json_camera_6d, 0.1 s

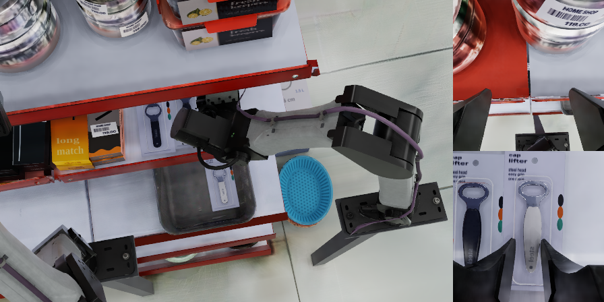R -17 -76 1162, -12 -54 83, 99 -15 5, 28. L -352 -68 749, -14 -65 75, 99 -14 6, 87. Camera 1430, 0 -29 -96
{"right": {"position": [-0.017, -0.076, 1.162], "rotation": [-0.098, -0.828, -0.552, 0.988, -0.149, 0.048], "gripper": 0.028}, "left": {"position": [-0.352, -0.068, 0.749], "rotation": [-0.064, -0.749, -0.659, 0.989, -0.137, 0.060], "gripper": 0.087}}

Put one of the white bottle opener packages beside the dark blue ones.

{"right": {"position": [-0.017, -0.074, 1.161], "rotation": [-0.104, -0.830, -0.548, 0.987, -0.153, 0.045], "gripper": 0.027}, "left": {"position": [-0.352, -0.068, 0.749], "rotation": [-0.064, -0.749, -0.659, 0.989, -0.136, 0.060], "gripper": 0.087}}
